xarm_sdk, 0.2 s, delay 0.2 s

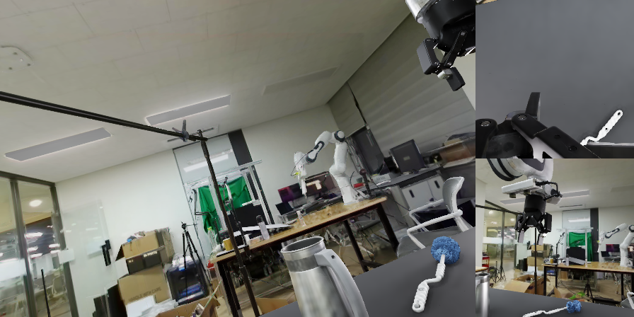R 412 -73 393, -8 9 -99, 15 99 8, 85. Camera 17 381 323, 98 -2 21, 4 -95 -32
arm.set_servo_cartesian([412.5, -72.8, 393.2, 175.4, -5.5, 172.1])
arm.set_gripper_position(850)

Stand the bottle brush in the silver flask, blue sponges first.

arm.set_servo_cartesian([431.3, -60.6, 378.0, 176.2, -4.0, 169.6])
arm.set_gripper_position(599)
